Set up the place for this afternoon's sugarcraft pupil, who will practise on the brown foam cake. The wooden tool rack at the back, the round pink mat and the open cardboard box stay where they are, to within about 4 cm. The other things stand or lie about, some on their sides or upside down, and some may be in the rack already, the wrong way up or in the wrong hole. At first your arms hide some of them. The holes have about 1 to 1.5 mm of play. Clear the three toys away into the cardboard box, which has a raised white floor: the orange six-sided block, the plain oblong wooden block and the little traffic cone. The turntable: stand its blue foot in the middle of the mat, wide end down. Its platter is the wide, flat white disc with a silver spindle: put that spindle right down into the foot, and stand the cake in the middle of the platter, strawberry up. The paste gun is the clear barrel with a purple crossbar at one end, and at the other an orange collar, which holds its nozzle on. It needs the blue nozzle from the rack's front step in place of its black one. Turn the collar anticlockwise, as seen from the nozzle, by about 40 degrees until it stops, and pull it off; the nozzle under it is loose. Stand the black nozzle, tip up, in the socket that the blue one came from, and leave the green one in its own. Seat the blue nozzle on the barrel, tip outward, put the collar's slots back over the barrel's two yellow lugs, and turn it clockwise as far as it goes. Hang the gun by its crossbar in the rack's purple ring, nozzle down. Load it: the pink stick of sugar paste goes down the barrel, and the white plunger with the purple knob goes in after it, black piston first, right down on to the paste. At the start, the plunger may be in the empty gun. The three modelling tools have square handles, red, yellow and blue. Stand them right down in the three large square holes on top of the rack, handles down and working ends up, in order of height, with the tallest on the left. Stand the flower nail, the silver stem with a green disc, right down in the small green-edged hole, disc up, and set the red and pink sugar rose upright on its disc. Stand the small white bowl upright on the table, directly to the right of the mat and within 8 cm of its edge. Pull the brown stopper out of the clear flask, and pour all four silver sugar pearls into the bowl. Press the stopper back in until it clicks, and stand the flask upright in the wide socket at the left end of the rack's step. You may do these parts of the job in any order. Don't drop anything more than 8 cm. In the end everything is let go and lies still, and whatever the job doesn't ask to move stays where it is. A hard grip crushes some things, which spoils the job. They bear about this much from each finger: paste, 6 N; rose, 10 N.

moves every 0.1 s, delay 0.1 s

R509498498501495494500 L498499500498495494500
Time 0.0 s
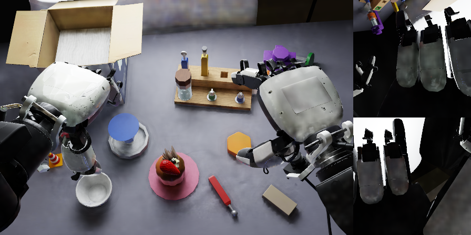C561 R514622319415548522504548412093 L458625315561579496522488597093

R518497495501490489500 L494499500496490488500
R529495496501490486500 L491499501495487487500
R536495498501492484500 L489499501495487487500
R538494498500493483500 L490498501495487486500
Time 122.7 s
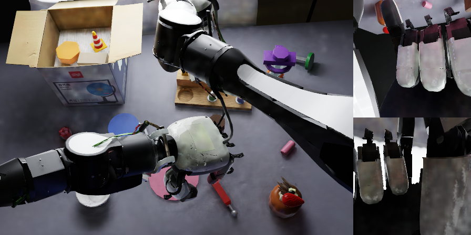C561 R489643368450586510481500402022 L498655301535571440586500551023

L514513499
L512510500
L510508499
L508507500
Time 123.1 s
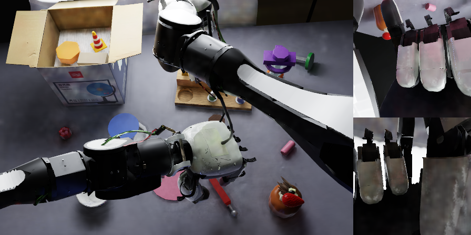C561 R489643368450586510481500402022 L503660302535571439587500550023

L507507499
L506506499
L506506499
L506506500
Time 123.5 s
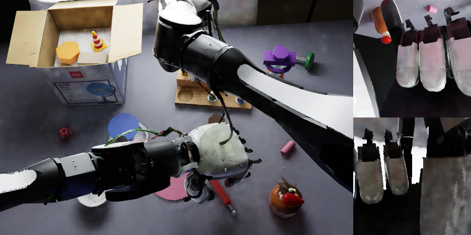C561 R489643368450586510481500402022 L506662302535571439587500550023

L504504500
L502502499
hold
hold
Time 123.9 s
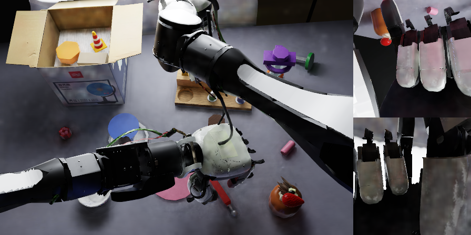C561 R489643368450586510481500402022 L507663302536571439586500550023

hold
L499507501
L498513503
L497517503
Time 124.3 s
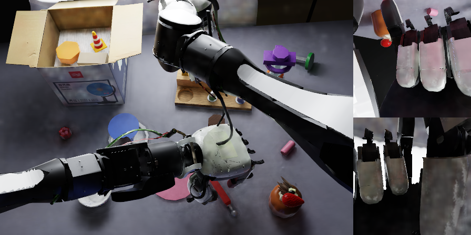C561 R489643368450586510481500402022 L506665302535571439586500550023

L497518504
L499511502
L500506501500500500490
L501504500500501500490
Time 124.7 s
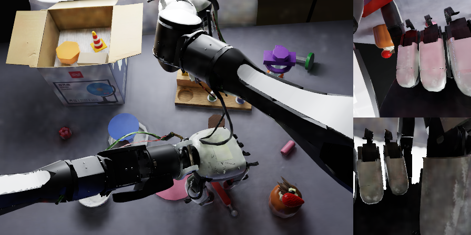C561 R489643368450586510481500402022 L505670304536570439586501551023

L501504499501501500484
L502503499501501501487
L502502497499500500493
L501502498
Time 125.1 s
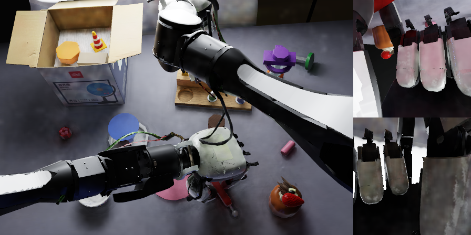C561 R489643368450586510481500402022 L506670304536571439586500550011

L501502498
L500502498
L500498499
L499494500
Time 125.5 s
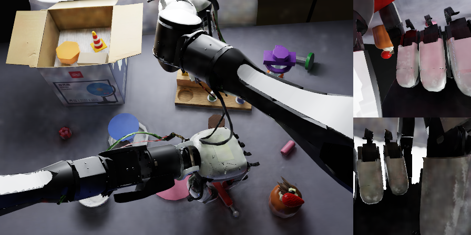C561 R489643368450586510481500402022 L506670304536571439586500550011

L499486501
L500479501
L500483504
L500491504
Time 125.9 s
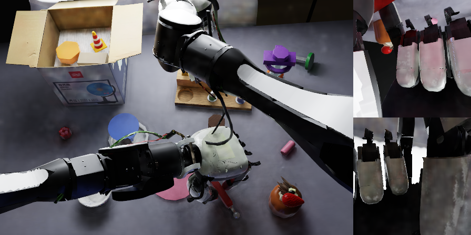C561 R489643368450586510481500402022 L506667303535570438586502551011

L500497502
L500497501
L500497501
L500497502
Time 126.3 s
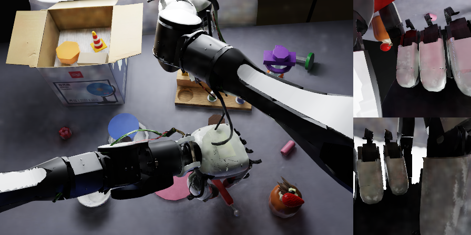C561 R489643368450586510481500402022 L506666303535571438586501550011

L500498502
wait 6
R505479498500496503500 L496488503494499498500
R505479498500496503500 L495487503493499498500
R511462500501496505500 L487480512494501499500
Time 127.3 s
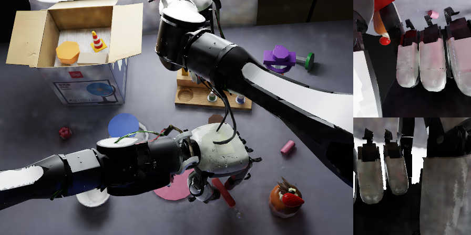C561 R489640367449586507483498401023 L507663302538564434586502552011

R523472494500494505500 L484478512490499499500
R534482490500492507500 L482477515492500499500
R541492489500493506500 L484480513492499499500
R544503488499495505500 L487481510490499498500
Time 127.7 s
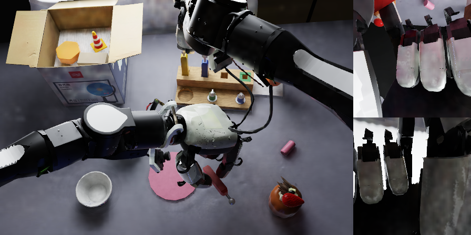C561 R495631364442581502494498400023 L502654305541552425585508552011

R542509488500495505500 L489481509490499498500
R540514486499494505500 L489480510490498497500
R528510490499496503500 L492488508494499498500
R529506491500497503500 L491489507493499499500
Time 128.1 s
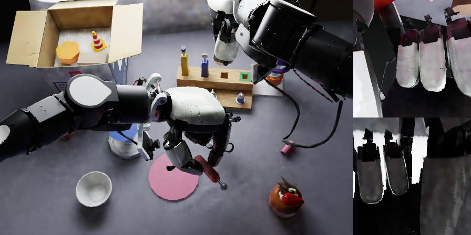C561 R509634359437577496501496400023 L499646308544540420584512552011

R531505488500494504500 L491484505490498498500
R536506485500493506500 L490481508489498497500
R531499479500498503500 L490481509489498497500
R519490472501501501500 L489481509488498497500
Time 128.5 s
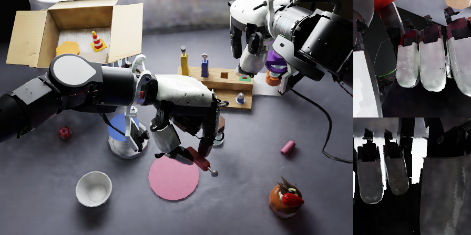C561 R518636353433573490510496401023 L495640310547526416583518553011

R506485465 L490481508488498497500
R491481464505496504500 L490482508489498497500
R486480467508495505500 L490482508489498497500
R485480467509494506500 L491482508488498496500
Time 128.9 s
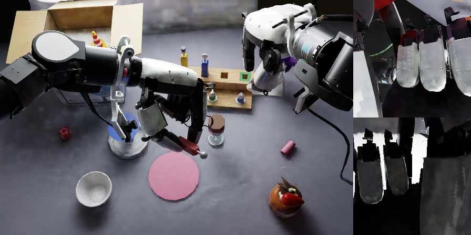C561 R519631342431572494510501401023 L491632312550510414582524551011

R489487477505496504500 L494489506493499498500
R487487477505496503500 L494489506493499498500
R484483477507497504500 L494485505490499497500
R479480472508496505500 L492483506489498497500
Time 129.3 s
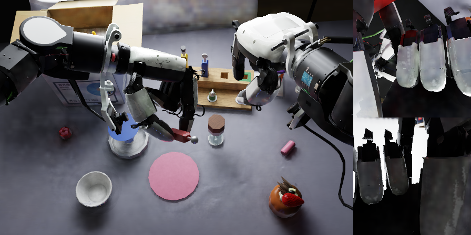C561 R514625334427569497515512402023 L488627314552497415582528549011

R484488479505496504500 L494489505493499498500
R484488480505496504500 L494489505493499498500
R482484480507497504500 L494485505490498497500
R478482475508496504500 L493482507488498496500
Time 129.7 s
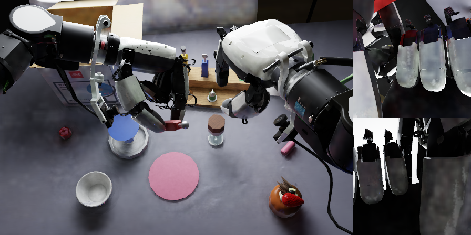C561 R507618327423564500518522404023 L485621316554485417582532547011

R483488480505496503500 L495489506493499498500
R483490482505496504500 L499497503
R484488485506497504500
R486490484506497503500
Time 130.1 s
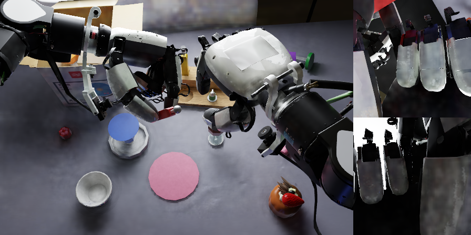C561 R500612320420560503521532408023 L483617318555477419582533546011

R486492484504496503500
R488494487504497502500
R492496492503498502500
R492498494502498502500
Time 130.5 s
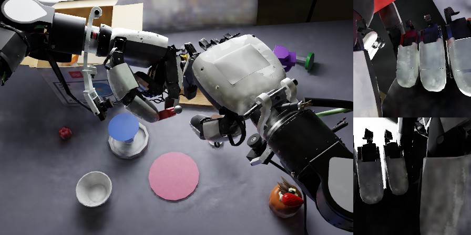C561 R495609316418557504523539411023 L484617318554477419582533546011

R492499494503498502500
R492498494503498502500
R492499494503498502500
R492499495503498502500
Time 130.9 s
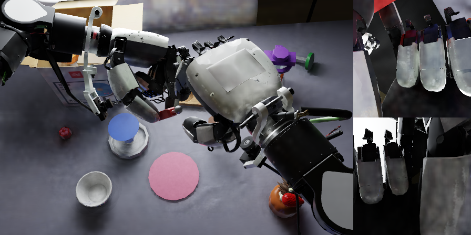C561 R492607314416554505524544413023 L484617318554477419582533546011

R493500495502498501500
R495501496
R497501498
hold
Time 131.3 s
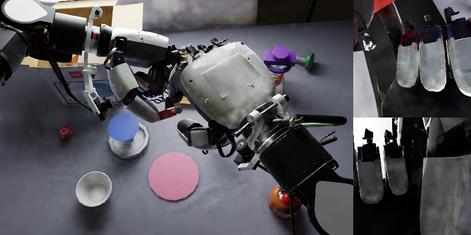C561 R491607313415553505525547415023 L484617318554477419582533546011

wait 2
R495504502
R492508504501499499500
R491509504
R495506503
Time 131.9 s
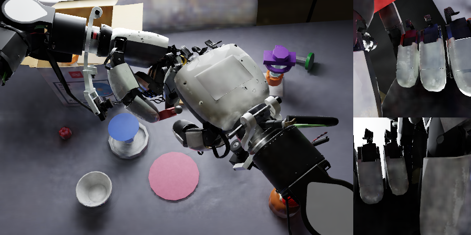C561 R489609314416553504526547416023 L484617318554477419582533546011

R496505502
R496506503
R496508503
R496508503
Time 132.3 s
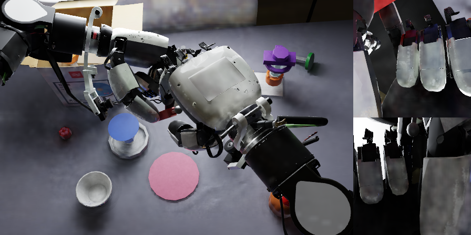C561 R487611315416554504526547416023 L484617318554477419582533546011

R497506502
R498504502
R498503502
R499502501500500499481
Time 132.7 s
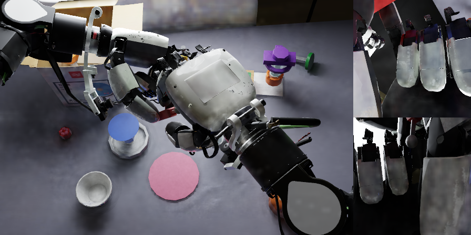C561 R486613316416554504526547416023 L484617318554477419582533546011

R499502501500500499481
R499500500500500500489
hold
hold
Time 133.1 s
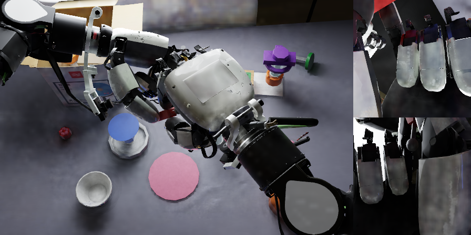C561 R486613316416554504526547416012 L484617318554477419582534546011

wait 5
L500500500500500500521
L500500500500500500521
L500500500500500500514
L499500500500500500509
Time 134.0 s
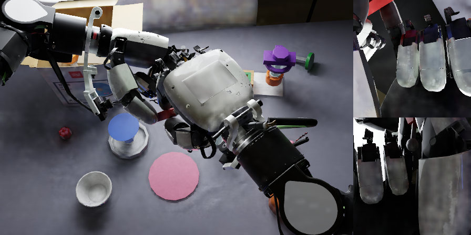C561 R486613316416554504527547416012 L484617318554477419582534546019

L500500500500500500507
L500500500500500500505
L500500500500500500505
hold
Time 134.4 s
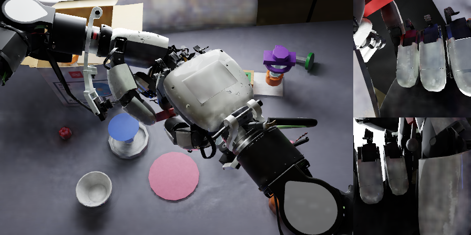C561 R486613316416554504527547416012 L484617318554477419582534546022

L496505503
L493508505
L494508506
L494507505
L495505505
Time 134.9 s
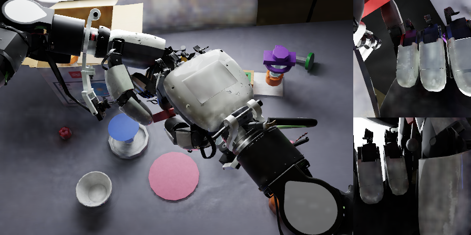C561 R486613316416554504527547416012 L482620319554477419582534545023

L495506505
L495506505
L495506504
L495505504
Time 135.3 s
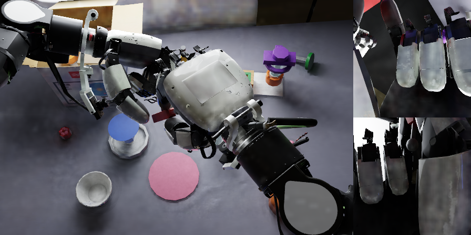C561 R486613316416554504527547416012 L480622321554477419583534545023

L497503503
L499501502
hold
hold
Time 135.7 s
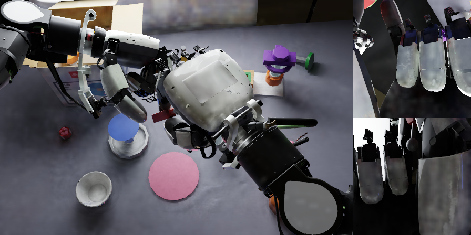C561 R486613316416554504527547416012 L479623322554476419582534545023

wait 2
R515501496496505496500
R529502492492510492500
R523497493495508495500
R521496504497506497500
